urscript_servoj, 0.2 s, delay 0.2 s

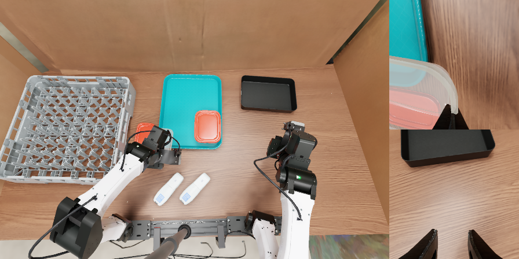R joints -16 57 54 -44 -1 0, 286 -341 234, 68 -22 -70, -29 -96 2, 21. L joints -29 87 57 -45 -6 69, 284 114 94, 26 -3 -97, -96 13 -26, 1. Camera 54 -33 945, 37 0 -93, -4 -100 -1
servoj([-0.2714, 0.9963, 0.9466, -0.7674, -0.0125, 0.0028]) # right
rq_move(197) # right
servoj([-0.5007, 1.5268, 1.0017, -0.7815, -0.1101, 1.2024]) # left
rq_move(252) # left

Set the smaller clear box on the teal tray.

rq_move(195) # right
servoj([-0.5192, 1.7524, 1.2704, -0.8061, -0.1366, 1.1501]) # left
rq_move(255) # left
